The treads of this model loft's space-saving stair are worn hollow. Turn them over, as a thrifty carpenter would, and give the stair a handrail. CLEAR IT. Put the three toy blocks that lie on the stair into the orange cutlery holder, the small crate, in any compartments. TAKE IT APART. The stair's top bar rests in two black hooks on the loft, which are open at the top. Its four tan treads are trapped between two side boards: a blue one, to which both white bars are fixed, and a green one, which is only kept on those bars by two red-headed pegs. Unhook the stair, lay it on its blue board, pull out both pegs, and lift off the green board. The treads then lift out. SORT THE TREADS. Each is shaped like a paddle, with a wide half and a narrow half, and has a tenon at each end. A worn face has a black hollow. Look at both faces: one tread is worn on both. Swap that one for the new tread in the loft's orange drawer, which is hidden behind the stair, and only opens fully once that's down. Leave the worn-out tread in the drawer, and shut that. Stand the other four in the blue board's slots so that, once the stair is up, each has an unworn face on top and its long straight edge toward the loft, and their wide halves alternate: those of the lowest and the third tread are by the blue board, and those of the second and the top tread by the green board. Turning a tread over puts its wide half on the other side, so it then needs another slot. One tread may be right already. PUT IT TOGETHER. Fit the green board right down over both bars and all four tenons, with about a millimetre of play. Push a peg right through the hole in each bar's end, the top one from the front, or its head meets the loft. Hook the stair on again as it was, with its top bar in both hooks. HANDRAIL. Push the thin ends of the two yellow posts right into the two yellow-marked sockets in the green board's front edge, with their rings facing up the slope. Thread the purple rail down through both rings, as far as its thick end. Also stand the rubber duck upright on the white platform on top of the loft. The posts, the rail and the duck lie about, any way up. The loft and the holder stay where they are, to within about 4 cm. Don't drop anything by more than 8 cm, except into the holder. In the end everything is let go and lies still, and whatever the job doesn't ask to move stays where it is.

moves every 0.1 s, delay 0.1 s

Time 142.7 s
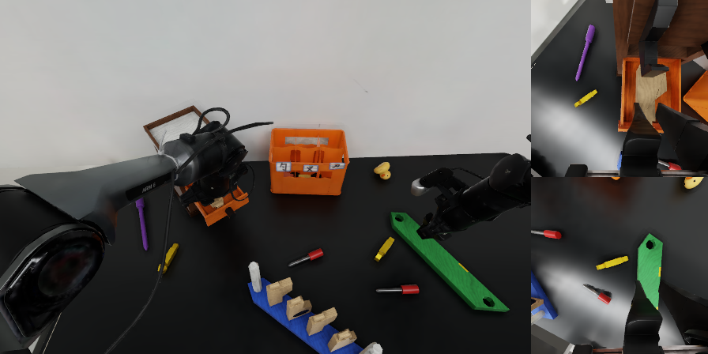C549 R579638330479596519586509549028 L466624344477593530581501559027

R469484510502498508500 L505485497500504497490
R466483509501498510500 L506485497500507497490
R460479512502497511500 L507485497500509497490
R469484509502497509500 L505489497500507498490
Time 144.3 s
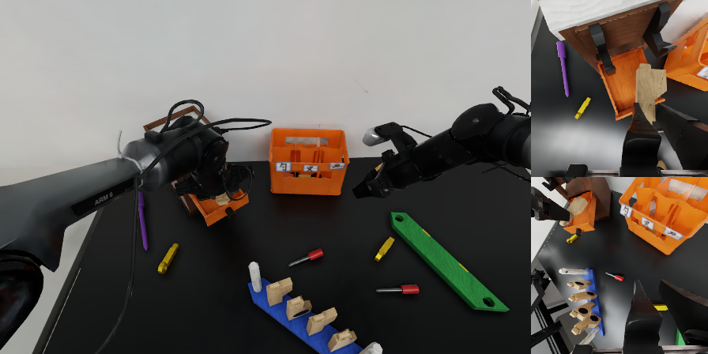C549 R541614340444581520571535561028 L472617341498593537598494521027

R469479496501495509500 L509488500505511497490
R466475495501494510500 L509488499506513497490
R462471495502493512500 L510486498507515497490
R470477495501494509500 L509488500506511497490
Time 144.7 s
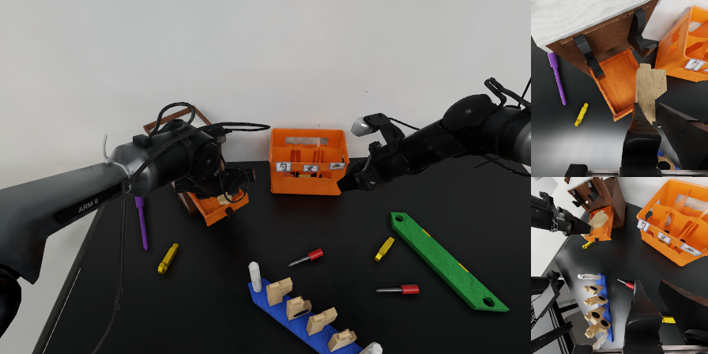C549 R532608339436575518565540565028 L474615341504592540599492507027

R470476493501494509500 L509487500506511497490
R468474492501493510500 L509486500508512498490
R464469491501493512500 L509485500509515498490
R472476492501494510500 L508486500507511498490
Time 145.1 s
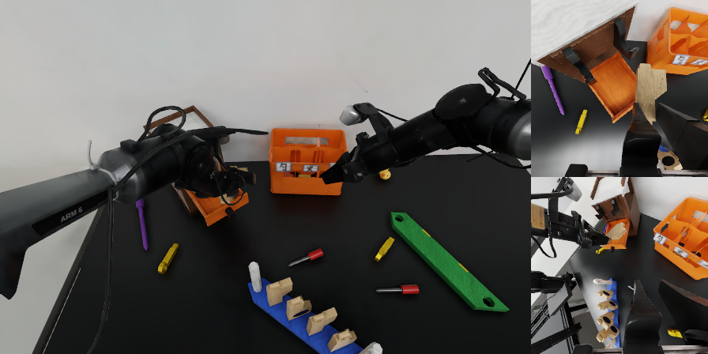C549 R523600338429568515557545569028 L475613340510589543599491494027

R472475490501494510500 L508485501508511498490
R470472488501493510500 L508484500509511498490
R466467486501491512500 L508483500510513498490
R473474488501493509500 L507485501508510498490
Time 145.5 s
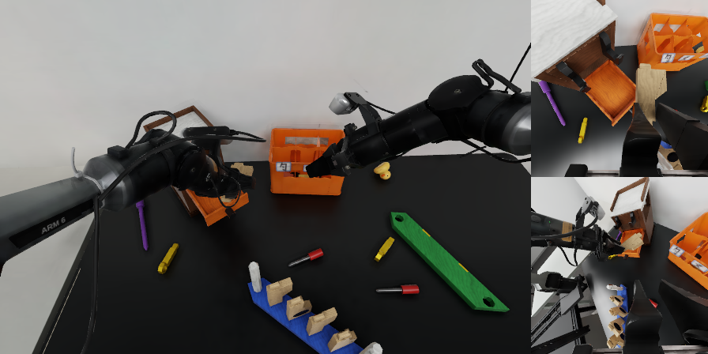C549 R515593335422561511548549572028 L477611340516587547598492481027

R473474487501493509500 L506484501509510499490
R471473485501493510500 L506482500511511499490
R470471484501492511500 L506481500512512500490
R467477485500493510500 L506478501515514501490
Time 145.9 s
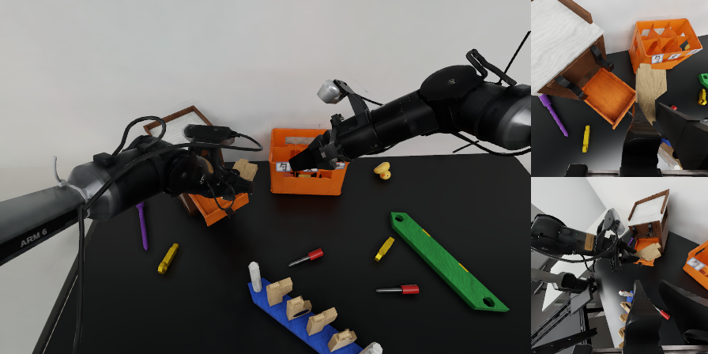C549 R507585332416554506539552576028 L478608339521583552595495468027

R466484487500494508500 L505475501518515501490
R471493492500496505500 L501475502520515503490
R477501496500498503500 L498475504522513504490
R486503500 L492480508523510505490
